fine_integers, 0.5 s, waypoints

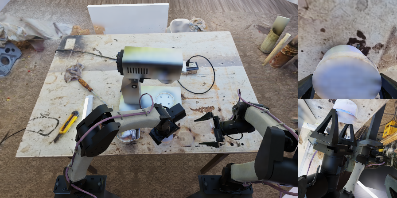R 186 -201 154, 3 89 -45, -95 -12 -30, 89. L 216 -64 41, 7 -13 -99, 58 -80 15, 71. Camera -107 -3 856, 55 2 -84, 0 -100 -2
18614,-20090,15391,-17145,12500,7300,8910,21605,-6358,4128,28437,9257,440,7141

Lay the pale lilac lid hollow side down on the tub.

18608,-20069,15380,-17134,12478,7349,8952,20973,-5407,3047,30945,7366,-187,6126
